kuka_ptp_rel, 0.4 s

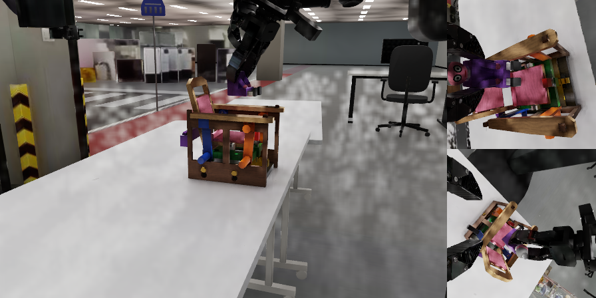R joints -56 -62 57 -82 -28 -25 90, 411 -241 312, -24 65 -72, 81 54 22, 63. L joints -78 21 -94 -113 -48 -8 -80, 407 -75 246, 46 -13 -88, 24 97 -2, 46. Camera 174 842 318, 27 -92 -27, -96 -28 0

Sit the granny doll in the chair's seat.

R: PTP_REL {A1 -2.81, A2 -0.75, A3 4.09, A4 0.21, A5 -1.19, A6 -0.78, A7 -1.27}
R: GRIP(63.5)
L: PTP_REL {A1 2.40, A2 -1.11, A3 3.57, A4 8.48, A5 9.62, A6 0.27, A7 -4.69}
L: GRIP(0.0)
